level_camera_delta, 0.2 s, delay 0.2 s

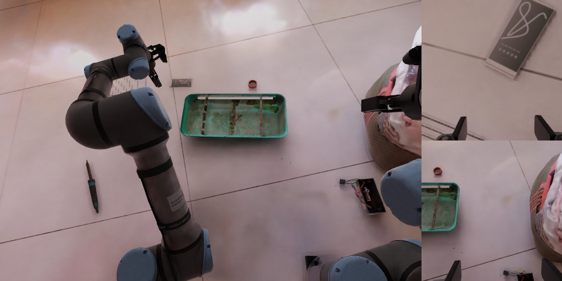R 357 533 344, 1 88 47, 100 2 -6, 88. L -355 898 813, 4 99 15, 44 12 -89, 75. Camera 962, -9 88 46, 99 11 0

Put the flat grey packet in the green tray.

L609490523484556508499
